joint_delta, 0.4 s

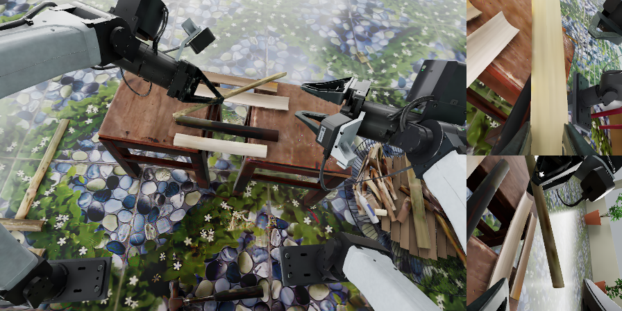R joints -17 60 41 -26 -67 -113, 274 -211 374, 53 80 -28, 42 4 91, 52. L joints -29 113 91 -41 62 10, 319 -50 333, -24 -88 -42, -70 -15 70, 23. Camera 29 -47 714, 39 -8 -92, -6 -100 6

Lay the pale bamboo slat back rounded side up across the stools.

R551554416855454606501 L503408321867580073489
